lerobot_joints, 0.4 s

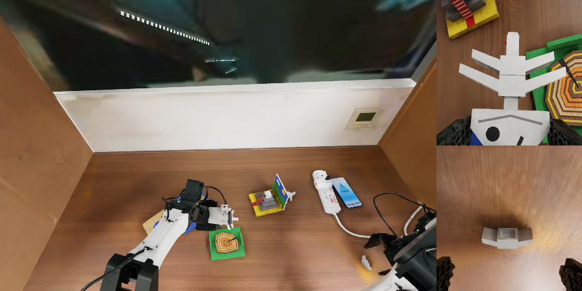R joints -57 112 74 -71 -10 27, 175 -464 53, -2 35 -94, -100 -9 -1, 78. L joints -16 85 54 -34 27 79, 302 91 121, 25 -54 -80, -94 7 -34, 51. Camera -49 68 882, 69 2 -72, 0 -100 -3
{"right_j1.pos": -57.4, "right_j2.pos": 111.5, "right_j3.pos": 74.5, "right_j4.pos": -70.5, "right_j5.pos": -10.0, "right_j6.pos": 26.7, "right_grip.pos": 89, "left_j1.pos": -15.5, "left_j2.pos": 85.0, "left_j3.pos": 53.7, "left_j4.pos": -33.7, "left_j5.pos": 27.3, "left_j6.pos": 79.2, "left_grip.pos": 59}

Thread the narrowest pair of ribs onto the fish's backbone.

{"right_j1.pos": -57.4, "right_j2.pos": 111.6, "right_j3.pos": 74.1, "right_j4.pos": -70.7, "right_j5.pos": -9.8, "right_j6.pos": 26.2, "right_grip.pos": 89, "left_j1.pos": -15.5, "left_j2.pos": 85.0, "left_j3.pos": 53.7, "left_j4.pos": -33.7, "left_j5.pos": 27.3, "left_j6.pos": 79.2, "left_grip.pos": 46}
